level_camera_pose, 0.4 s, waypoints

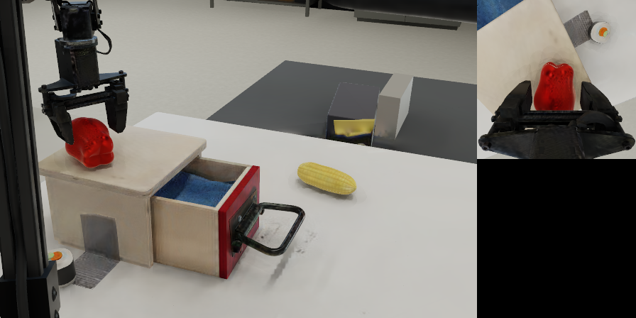R -170 248 585, 0 100 -3, -79 -2 -62, 56. Camera 399, 0 45 90, 100 0 0
R458562396500600497421498438056

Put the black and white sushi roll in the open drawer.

R455556389499600501416500446056
